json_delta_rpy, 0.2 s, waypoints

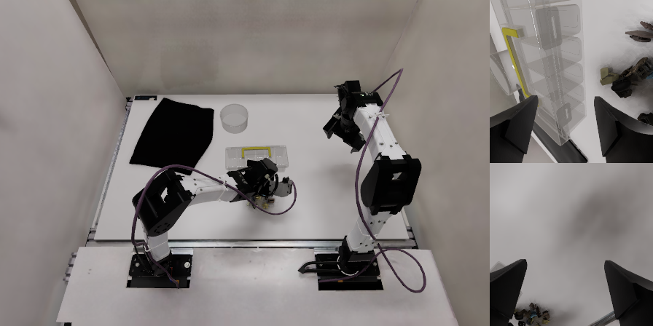R 386 -316 165, 28 -29 -91, -70 -71 1, 86. L 321 -10 75, 68 -30 -67, -69 8 -72, 65. Camera -183 23 954, 52 1 -85, 0 -100 -1

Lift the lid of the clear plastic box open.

{"right": {"position": {"x": 0.2, "y": 0.0, "z": 0.0}}, "left": {"position": {"x": 22.8, "y": -7.0, "z": 5.1}, "rotation": {"roll": -4.2, "pitch": -7.9, "yaw": 3.4}}}
